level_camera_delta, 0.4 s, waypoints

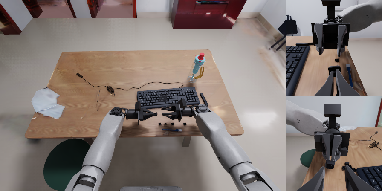R 115 711 370, -100 0 -1, -1 -1 100, 30. L 60 728 361, 100 1 -1, -1 -2 -100, 4. Base. Head 0 56. Camera 842, 0 83 56, 100 0 0

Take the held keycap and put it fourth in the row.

R486504494499499501501 L496492506502500500496 B500500500
